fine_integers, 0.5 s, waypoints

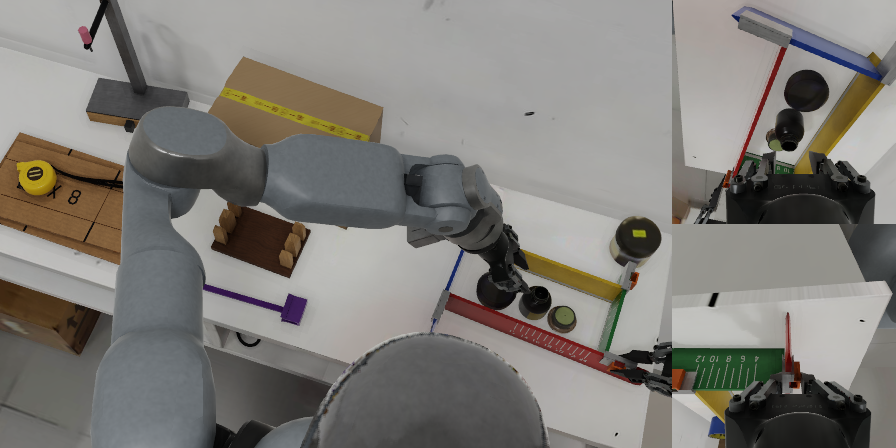R 419 -275 57, 4 71 -71, -100 6 0, 21. L 485 -94 113, 13 -52 -85, 95 31 -4, 41. Camera -80 18 1300, 42 15 -90, 34 -94 0
41886,-27461,5713,-16997,17991,7028,2119,48492,-9353,11266,15586,21648,-4912,4051

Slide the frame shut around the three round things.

41913,-27484,5714,-16991,17990,7023,0,44495,-3990,10392,8833,25968,-3216,4046
